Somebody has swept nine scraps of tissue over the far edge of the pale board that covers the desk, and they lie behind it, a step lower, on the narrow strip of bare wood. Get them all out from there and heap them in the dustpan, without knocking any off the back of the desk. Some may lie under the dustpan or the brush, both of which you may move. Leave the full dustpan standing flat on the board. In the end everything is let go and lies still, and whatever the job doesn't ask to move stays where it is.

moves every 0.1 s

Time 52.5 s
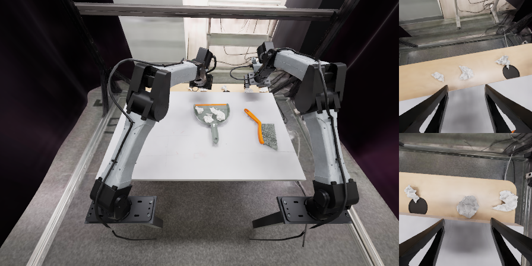C554 R574627426496590544599499511080 L506623425512574566598500482065

R502489505503500500500 L500508504
R502489505503501500500 L502507504
R502489505503501500500 L502507504
R502489505503501500500 L502508504
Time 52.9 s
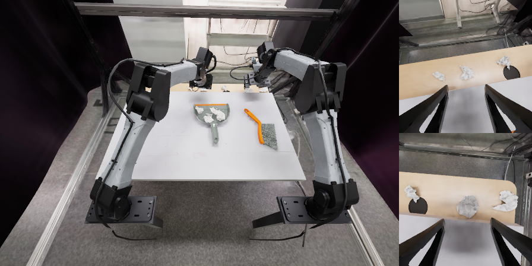C554 R574627426496590544599499511080 L506622425511574566599500483065

R502489505503501500500 L502509504
R502489505503501500500 L502508504
R502489505503501500500 L502509503
R502489505503501500500 L502509504
R502491504 L502508504
R502493503 L502508504
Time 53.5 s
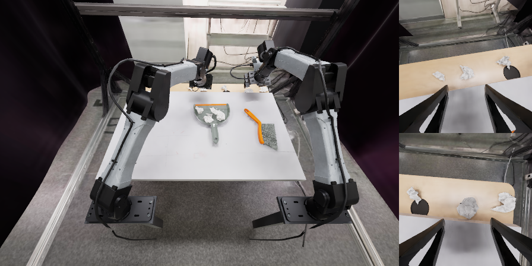C554 R574626426496589545599499511080 L506622425511574566599500483065

R502495502 L502508504
R501494502 L502508504
R501495501 L502508504
R501495501 L502508502
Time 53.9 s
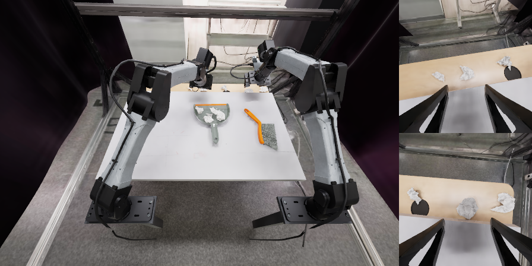C554 R574626427496589545599499511080 L506623426511574566599500484065

R501496501 L502506502
R501496501 L502505502
R501496501 L502505502
R501496501 L502505502
R501496501 L502505502
R501496501 L502505502
R500496501 L502505502
R501496501 L502503501
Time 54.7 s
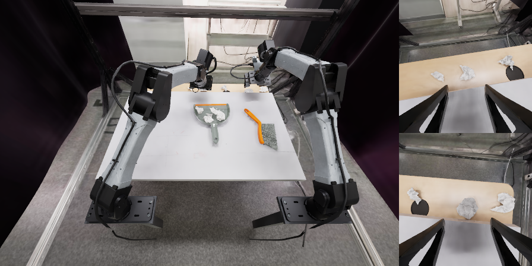C554 R574626427496589545599499511080 L506625426510574566599501484065

R500496501
R500496501 L501498502
R500496501 L501498502
R500496501 L501498502
R500496501 L501498501
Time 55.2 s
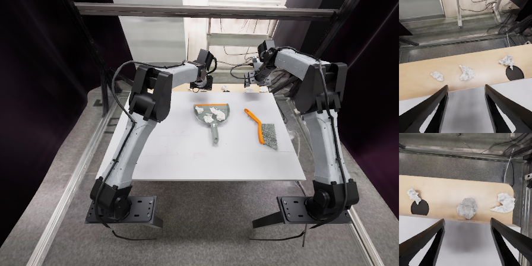C554 R574625427496589545599499511080 L506625426510574566599501484065

R500496501 L500499501
R500496501
R501498502502494500491 L501501503501503500500
R501500503502488500491 L501503504502506500500
R502506505502483500494 L501508508502508499500
R500515506501479501500 L503514511502511499500
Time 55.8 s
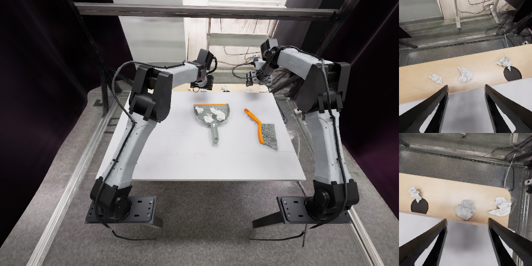C554 R576624428493588546598498519072 L508625427513573567598501480065

R496524508501481501500 L503523513501510499500
R492534510501483501500 L502527517501509500500
R489547508498488500500 L503521518502506499500
R490557505495491500500 L504513517503505498500
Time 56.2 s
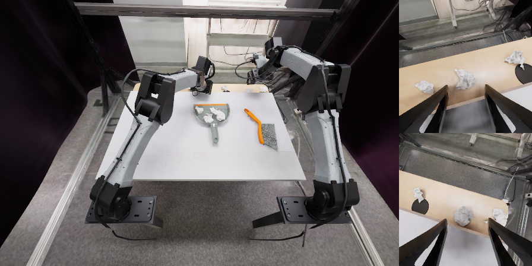C554 R576624432486586550595497531071 L508634431516573566597501475065

R491555502494494500500 L504508513502504498500
R492547500495496501500 L503508510501503499500
R493541499495497501500 L501510508
R493539499495498501500 L499512505498502500500
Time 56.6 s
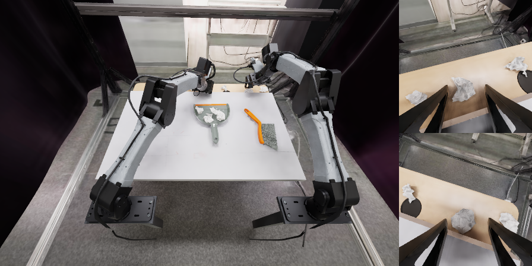C554 R575630434485586549594497533071 L510636435518571568597500474065

R494543496493498500500 L496516499496502501500
R496549488490498500500 L494521493493502502500
R498555482487498499500 L492528488491502504500
R498558478485498499500 L490535484489502505500
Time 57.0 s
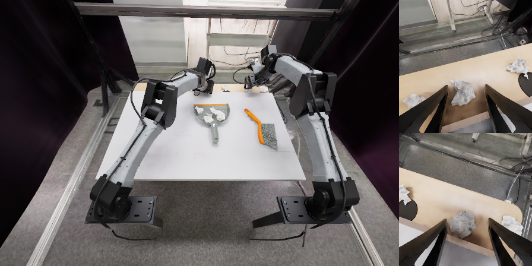C554 R575633434485587547594498533071 L511636436519571568597500474065

R498562475484498499500 L489543480486502506500
R499563474484498499500 L487551476484502507500
R498554478486498499500 L487551476484502507500
R498552478486498499500 L487550476484502506500
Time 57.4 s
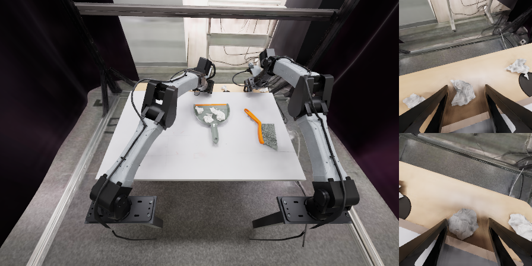C554 R575637433485588545594499534071 L511636436519571568597500474065

R498552478486498499500 L487550477485502506500
R498552477486498499500 L488550477485502506500
R498551476486498499500 L487550477485502507500
R498551476487498499500 L487550476485502507500
